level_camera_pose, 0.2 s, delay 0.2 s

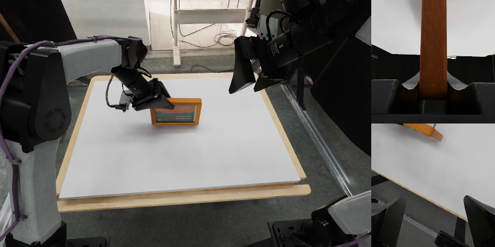R 163 317 366, -47 81 36, 85 30 42, 86. L -37 466 437, 51 86 0, -4 3 100, 21. Camera 574, 3 79 61, 100 -4 0
R541579342453581536585530542086 L491616359551586500496503600021

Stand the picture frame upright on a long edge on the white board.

R540579342453581536585531543087 L491620361552586502496500600000
